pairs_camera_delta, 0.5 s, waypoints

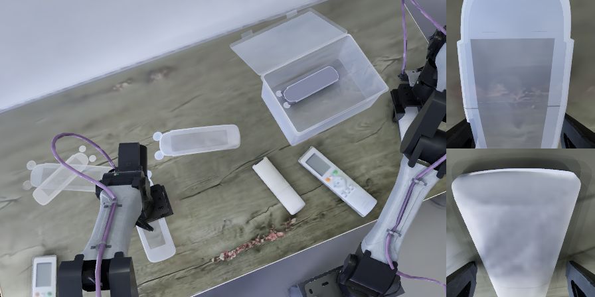R 462 -76 1114, 0 56 83, 100 0 0, 70. L -169 147 1018, 2 32 95, 94 -33 9, 62. Camera 1047, 0 -32 -95

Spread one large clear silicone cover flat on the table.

R: position x=+0 y=+2 z=+8 rotation rx=-0.5 ry=-0.2 rz=+0.1 grip=+1 | L: position x=-4 y=+5 z=+15 rotation rx=+0.0 ry=-2.1 rz=-1.4 grip=-4
